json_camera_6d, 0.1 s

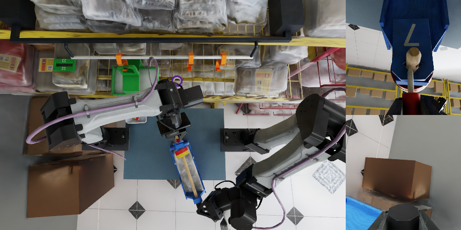R 106 348 633, -65 56 52, -57 9 -81, 22. L 16 88 624, 17 71 68, 94 -32 10, 13. Camera 775, -2 -13 -99
{"right": {"position": [0.106, 0.348, 0.633], "rotation": [0.500, 0.825, -0.263, -0.574, 0.088, -0.814], "gripper": 0.022}, "left": {"position": [0.016, 0.088, 0.624], "rotation": [-0.284, -0.624, 0.728, 0.943, -0.319, 0.095], "gripper": 0.013}}

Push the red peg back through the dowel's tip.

{"right": {"position": [0.105, 0.348, 0.633], "rotation": [0.500, 0.825, -0.263, -0.574, 0.088, -0.814], "gripper": 0.020}, "left": {"position": [0.018, 0.086, 0.621], "rotation": [-0.280, -0.632, 0.723, 0.944, -0.318, 0.088], "gripper": 0.000}}
